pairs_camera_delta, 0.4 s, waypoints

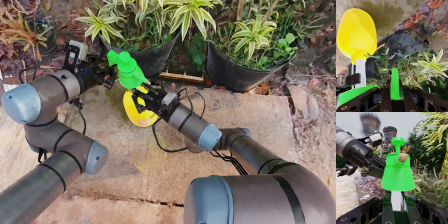R -113 -93 680, -78 -57 25, 62 -73 29, 24. L -178 -157 669, 45 -48 76, -73 -68 0, 20. Camera 867, 0 -37 -93

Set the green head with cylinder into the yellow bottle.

R: position x=+2 y=+6 z=+16 rotation rx=+0.0 ry=-0.4 rz=+0.2 grip=-24 | L: position x=+1 y=+8 z=+17 rotation rx=+0.3 ry=-0.5 rz=+0.2 grip=-20
